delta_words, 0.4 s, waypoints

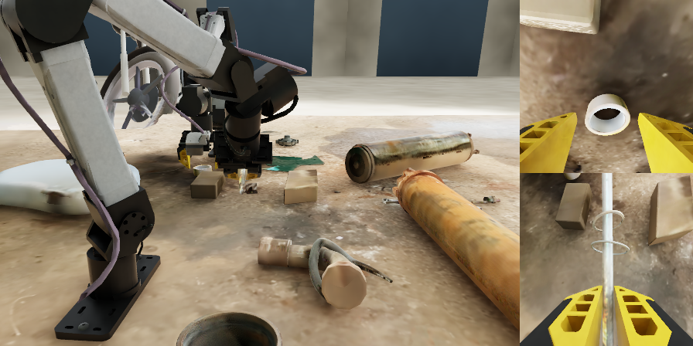R -32 229 772, -4 77 64, 100 3 3, 10. L -153 302 1104, 0 100 -4, -100 0 -2, 67. Camera 330, 0 28 96, 100 0 0

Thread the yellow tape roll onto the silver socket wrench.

R right 0 close 10 L down 5 away 2 tipaway 1 open 1
